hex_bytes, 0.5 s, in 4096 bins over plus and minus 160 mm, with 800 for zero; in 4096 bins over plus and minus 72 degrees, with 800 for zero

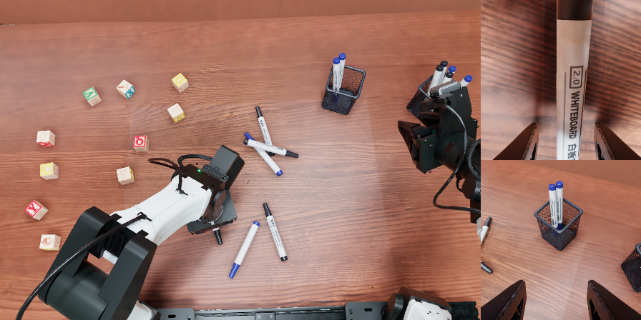R 292 663 310, -30 61 74, 93 1 37, 40. L -88 880 187, -1 100 -1, 95 1 31, 36. Camera 896, -3 94 35, 100 3 0

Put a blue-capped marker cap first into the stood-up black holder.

6782B38B675461999B97487B82D4917BC85C80EA4A
